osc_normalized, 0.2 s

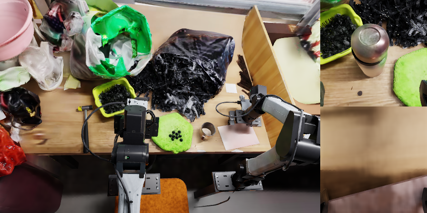R 263 -285 15, 9 -3 -100, -9 -100 2, 98. L 191 207 218, 74 -4 -67, -6 -100 0, 97. Camera -110 200 854, 48 -10 -87, -4 -99 9

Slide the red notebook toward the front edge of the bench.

[0.053, 0.032, 0.037, 0.014, -0.004, 0.107, -1.00, 0.000, 0.000, 0.000, 0.000, 0.000, 0.000, -0.99]
